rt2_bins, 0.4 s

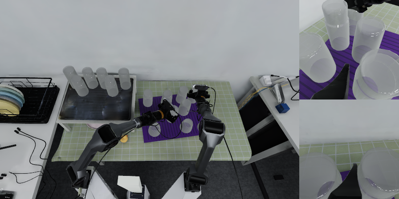R 547 -376 127, 86 -4 -51, -5 -100 0, 73. L 387 -207 129, 50 -68 -54, -81 -59 0, 84. Camera -114 -50 1084, 52 -1 -86, 2 -100 2

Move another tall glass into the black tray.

0 130 128 125 128 128 128 157 129 126 125 128 128 128 144
